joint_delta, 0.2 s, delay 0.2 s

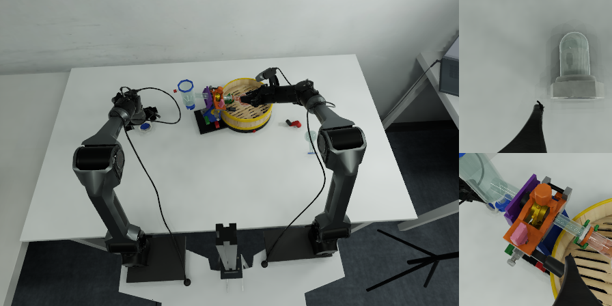R joints 3 117 -85 74 52 -77, 479 -92 160, 37 78 -49, 72 -58 -38, 34. L joints -1 112 -82 11 46 -32, 451 313 77, 31 14 -94, 40 -92 0, 67. Camera -144 -4 924, 46 -1 -89, -6 -100 -1

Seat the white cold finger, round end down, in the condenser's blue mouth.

R487521477519518400501 L494501495487524498501
